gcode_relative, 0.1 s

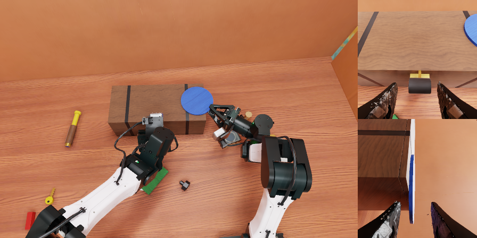R 451 -184 145, 62 79 1, -1 0 100, 35. L 393 24 149, 82 -3 -58, -5 -100 -2, 54. Camera 62 -36 909, 43 -3 -90, -9 -100 -1

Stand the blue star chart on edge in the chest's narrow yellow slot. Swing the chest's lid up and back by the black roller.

T1 G91 G1 X0.3 Y0.4 Z-0.4 A0.0 B0.0 C0.0 S34.1
T2 G91 G1 X0.3 Y-0.1 Z-0.6 A0.0 B0.0 C0.0 S55.0
